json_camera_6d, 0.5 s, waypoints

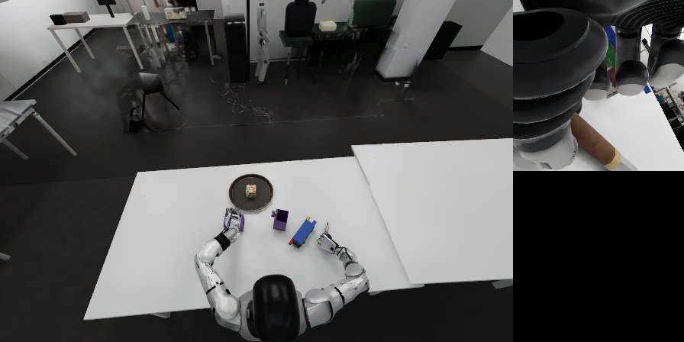R 354 353 1068, 29 -6 96, 92 30 -26, 24, tips -7 -82 131, -8 -119 131, 4 -79 86, 19 -84 84, 33 -87 74. L -107 252 1047, -14 67 72, 0 -73 68, 80, tips -21 52 138, -22 149 129, -1 79 85, 14 83 83, 28 83 77. Camera 1062, -2 -64 -77
{"right": {"position": [0.354, 0.353, 1.068], "rotation": [0.268, -0.953, -0.141, 0.919, 0.297, -0.260], "gripper": 0.024, "thumb": [-0.007, -0.082, 0.131], "index": [-0.008, -0.119, 0.131], "middle": [0.004, -0.079, 0.086], "ring": [0.019, -0.084, 0.084], "little": [0.033, -0.087, 0.074]}, "left": {"position": [-0.107, 0.252, 1.047], "rotation": [-0.990, -0.097, -0.107, -0.002, -0.732, 0.681], "gripper": 0.080, "thumb": [-0.021, 0.052, 0.138], "index": [-0.022, 0.149, 0.129], "middle": [-0.001, 0.079, 0.085], "ring": [0.014, 0.083, 0.083], "little": [0.028, 0.083, 0.077]}}

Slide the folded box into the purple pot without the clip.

{"right": {"position": [0.359, 0.351, 1.067], "rotation": [0.273, -0.951, -0.148, 0.914, 0.304, -0.267], "gripper": 0.028, "thumb": [-0.006, -0.082, 0.130], "index": [-0.008, -0.119, 0.131], "middle": [0.004, -0.079, 0.086], "ring": [0.019, -0.084, 0.084], "little": [0.033, -0.087, 0.074]}, "left": {"position": [-0.104, 0.249, 1.066], "rotation": [-0.972, -0.172, -0.158, 0.032, -0.769, 0.639], "gripper": 0.084, "thumb": [-0.020, 0.053, 0.138], "index": [-0.022, 0.148, 0.129], "middle": [-0.001, 0.079, 0.085], "ring": [0.014, 0.083, 0.083], "little": [0.028, 0.083, 0.077]}}
